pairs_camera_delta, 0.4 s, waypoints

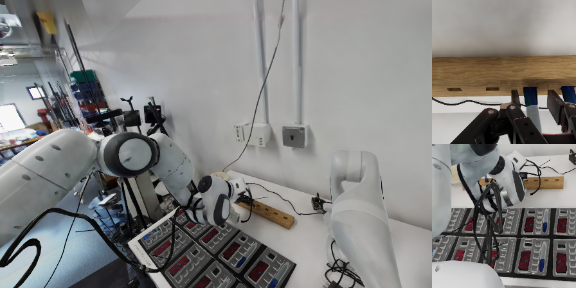R 166 284 889, 61 39 69, -70 -14 70, 37. Camera 644, -16 -93 -34

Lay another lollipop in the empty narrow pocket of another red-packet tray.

position x=-1 y=+0 z=+0 rotation rx=-0.1 ry=+0.0 rz=+0.0 grip=-37
